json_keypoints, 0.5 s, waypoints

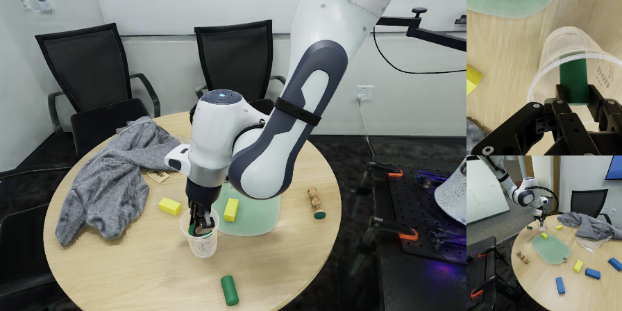R 618 212 91, 20 15 -97, -59 81 0, 28. Camera 405 574 651, 23 -73 -64, -96 -27 -3
{"arm": {"points": [594.7, 194.7, 207.5, 632.4, 192.8, 91.1, 604.2, 231.4, 91.2]}}

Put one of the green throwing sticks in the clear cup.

{"arm": {"points": [593.8, 194.8, 209.4, 633.3, 188.2, 92.6, 599.3, 235.5, 93.0]}}
